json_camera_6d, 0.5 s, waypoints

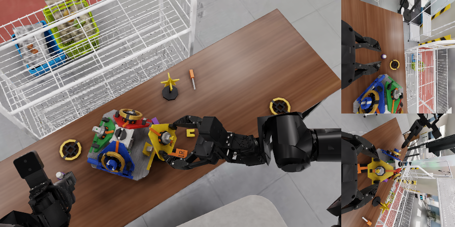R -17 71 973, -83 -7 56, 33 -87 37, 90. L -303 181 948, -24 -10 97, 88 -45 17, 38. Camera 1089, 0 -36 -93
{"right": {"position": [-0.017, 0.071, 0.973], "rotation": [-0.459, -0.488, -0.742, 0.328, -0.870, 0.369], "gripper": 0.090}, "left": {"position": [-0.303, 0.181, 0.948], "rotation": [-0.417, -0.888, -0.194, 0.877, -0.449, 0.169], "gripper": 0.038}}

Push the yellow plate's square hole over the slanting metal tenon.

{"right": {"position": [-0.042, 0.085, 0.970], "rotation": [-0.424, -0.448, -0.787, 0.295, -0.890, 0.348], "gripper": 0.074}, "left": {"position": [-0.303, 0.181, 0.948], "rotation": [-0.417, -0.888, -0.193, 0.878, -0.449, 0.168], "gripper": 0.038}}
